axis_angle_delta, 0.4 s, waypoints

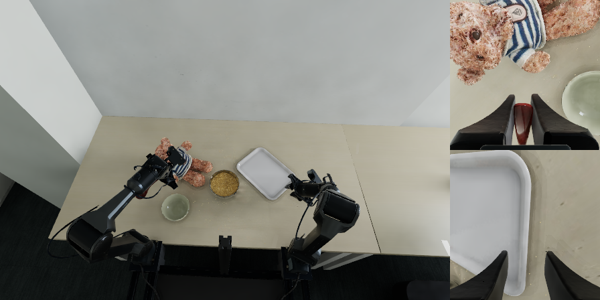R 287 -309 46, 37 38 -85, -59 -60 -53, 35. L 261 241 206, 38 16 -91, -63 -68 -38, 14. Camera -179 -21 1050, 56 2 -83, 5 -100 1

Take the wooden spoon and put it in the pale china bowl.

right position: 0.1 -0.1 0.3; rotation: 0.78 -0.14 -0.61 1.1; gripper: 3.6
left position: -1.6 3.3 -1.7; rotation: -0.50 0.12 0.86 45.8; gripper: 0.0
